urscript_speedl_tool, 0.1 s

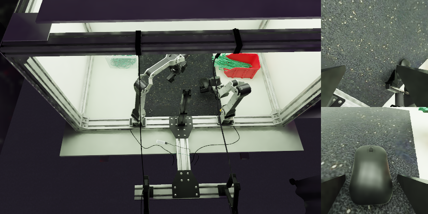R 345 1368 878, -19 70 69, 96 0 26, 87. L 110 1188 835, 14 98 14, 69 -19 70, 87. Camera 1389, 0 89 46, 100 0 0

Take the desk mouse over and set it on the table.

speedl(in_tool([0.046, 0.000, -0.065, 0.00, 0.00, 0.00]), a=5) # right
rq_move(0) # right
speedl(in_tool([0.000, 0.000, 0.000, 0.00, 0.00, 0.00]), a=5) # left
rq_move(0) # left
